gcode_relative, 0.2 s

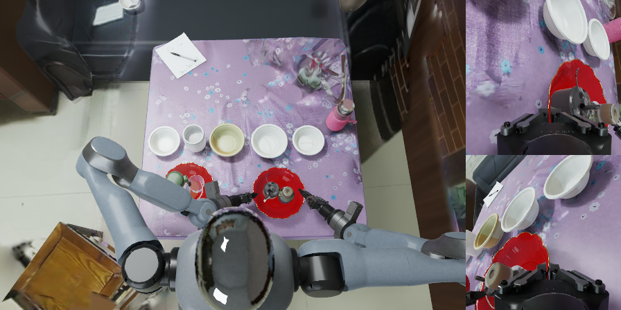R 285 -265 47, 66 52 -54, 3 -74 -68, 5. L 269 -88 49, 34 -63 -69, 3 -73 68, 4. Camera 14 2 1330, 31 0 -95, 0 -100 0

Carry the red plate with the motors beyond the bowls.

T1 G91 G1 X0.0 Y0.0 Z0.0 A0.0 B0.0 C0.0 S0.0
T2 G91 G1 X0.0 Y0.0 Z0.0 A0.0 B0.0 C0.0 S0.0
